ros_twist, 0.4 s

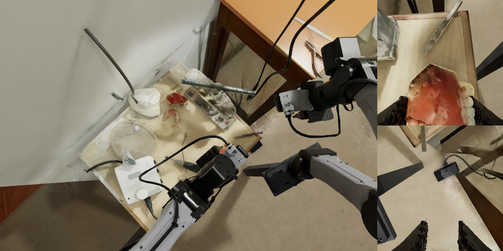R 159 -347 120, 4 16 -99, 95 -31 -1, 29. L 139 -125 40, 21 -65 -73, -96 -26 -5, 54. Camera 145 2 775, 17 -9 -98, -46 -89 0

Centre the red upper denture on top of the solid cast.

right_twist: {linear: {x: 0.000, y: 0.000, z: 0.000}, angular: {x: 0.00, y: 0.00, z: 0.00}}
right_gripper: {position: 0.030}
left_twist: {linear: {x: -0.001, y: 0.000, z: 0.000}, angular: {x: 0.01, y: 0.00, z: 0.00}}
left_gripper: {position: 0.049}
